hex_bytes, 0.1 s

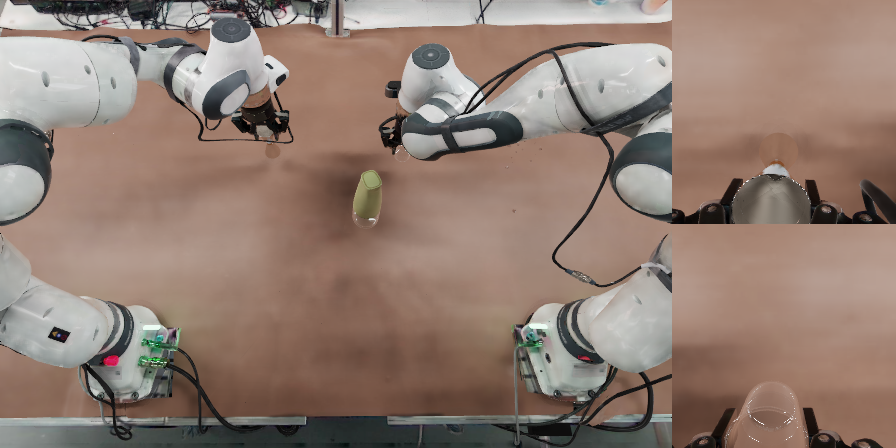R 179 939 556, 1 100 1, 100 -1 1, 47. L -182 890 569, 1 100 2, 100 -1 1, 45. Camera 1043, 0 94 34, 100 0 0

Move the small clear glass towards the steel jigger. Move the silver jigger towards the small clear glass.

7F2768821800800800ED37D98AE809800800800F06
